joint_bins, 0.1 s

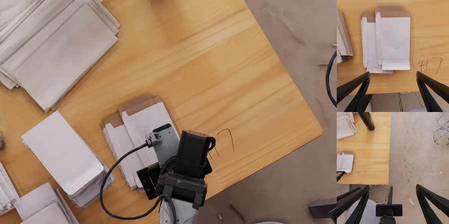R joints -13 76 98 -84 -7 -10, 270 -350 317, 48 1 -88, -1 -100 -2, 98. L joints -45 107 78 -45 -14 -37, 313 51 81, 35 -2 -94, -10 -99 -2, 98. Camera 206 120 1264, 17 -11 -98, -52 -86 0

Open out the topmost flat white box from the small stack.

128 128 128 128 128 128 255 127 130 126 133 128 127 255
